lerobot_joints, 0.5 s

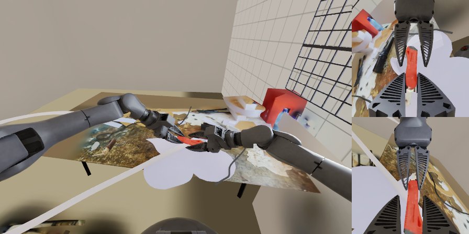R joints -52 -54 -33 -107 12 -10 36, 450 -49 119, 50 72 -49, 83 -25 49, 59. L joints 13 47 65 -91 -8 3 -53, 464 -2 126, 24 -66 -71, -84 23 -50, 29. Base. Camera -119 26 599, 86 0 -50, 0 -100 1
{"right_j1.pos": -51.6, "right_j2.pos": -54.5, "right_j3.pos": -32.5, "right_j4.pos": -107.4, "right_j5.pos": 11.9, "right_j6.pos": -9.9, "right_j7.pos": 36.0, "right_grip.pos": 49, "left_j1.pos": 12.8, "left_j2.pos": 47.4, "left_j3.pos": 65.0, "left_j4.pos": -90.7, "left_j5.pos": -8.3, "left_j6.pos": 3.4, "left_j7.pos": -53.1, "left_grip.pos": 24, "forward.pos": 0.0, "left.pos": 0.0, "turn_left.pos": 0.0}

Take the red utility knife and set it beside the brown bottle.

{"right_j1.pos": -52.2, "right_j2.pos": -56.0, "right_j3.pos": -31.6, "right_j4.pos": -109.0, "right_j5.pos": 12.6, "right_j6.pos": -10.2, "right_j7.pos": 36.0, "right_grip.pos": 72, "left_j1.pos": 12.8, "left_j2.pos": 47.1, "left_j3.pos": 65.2, "left_j4.pos": -88.4, "left_j5.pos": -8.1, "left_j6.pos": 1.6, "left_j7.pos": -53.2, "left_grip.pos": 0, "forward.pos": -0.1, "left.pos": 0.1, "turn_left.pos": 0.0}
